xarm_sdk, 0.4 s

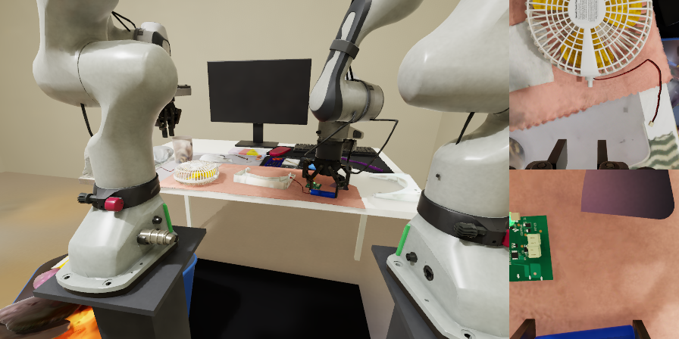R 311 -124 12, -8 4 -100, -33 -94 -1, 76. L 420 442 164, 0 0 -100, -94 34 0, 26. Camera -405 -28 333, 93 16 -33, 17 -99 0
right.set_servo_cartesian([311.0, -123.8, 11.7, -179.2, 5.1, -19.0])
right.set_gripper_position(736)
left.set_servo_cartesian([419.7, 442.0, 164.3, -179.9, -0.1, -109.7])
left.set_gripper_position(256)

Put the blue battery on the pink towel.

right.set_servo_cartesian([310.3, -124.5, 11.4, -179.9, 4.1, -17.7])
right.set_gripper_position(850)
left.set_servo_cartesian([419.9, 442.2, 164.4, -179.9, -0.1, -109.7])
left.set_gripper_position(253)
